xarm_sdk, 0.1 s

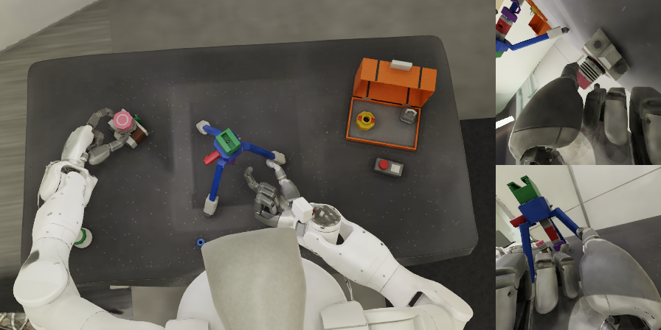R 419 -36 133, 86 32 40, 15 -90 41, 39, tips -50 -73 197, -47 -119 196, -23 -77 97, -4 -81 91, 15 -88 82. L 575 321 67, 37 -78 -51, 90 43 0, 59, tips -50 65 200, -49 134 199, -21 75 100, -1 76 94, 18 83 84. Camera 75 26 1538, 24 -2 -97, -10 -100 0
right.set_servo_cartesian([419.3, -35.7, 132.7, 45.7, -55.4, 149.1])
right.set_gripper_position(347)
right.move_thumb(-50.3, -73.4, 197.2)
right.move_index(-46.6, -118.6, 195.9)
right.move_middle(-23.1, -77.5, 96.9)
right.move_ring(-3.6, -80.6, 90.8)
right.move_little(15.4, -87.6, 81.9)
left.set_servo_cartesian([575.2, 320.7, 66.9, -179.9, 59.5, 115.8])
left.set_gripper_position(503)
left.move_thumb(-50.4, 64.5, 200.0)
left.move_index(-49.1, 134.1, 199.5)
left.move_middle(-20.5, 75.3, 100.4)
left.move_ring(-1.0, 76.0, 94.3)
left.move_little(18.2, 82.8, 84.4)

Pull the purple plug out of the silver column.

right.set_servo_cartesian([414.8, -34.5, 126.5, 45.8, -60.2, 151.1])
right.set_gripper_position(402)
right.move_thumb(-51.1, -71.5, 197.6)
right.move_index(-47.4, -120.9, 196.4)
left.set_servo_cartesian([570.2, 330.1, 73.9, -179.5, 59.6, 116.0])
left.set_gripper_position(526)
left.move_thumb(-50.2, 65.0, 200.0)
left.move_index(-48.9, 133.6, 199.4)
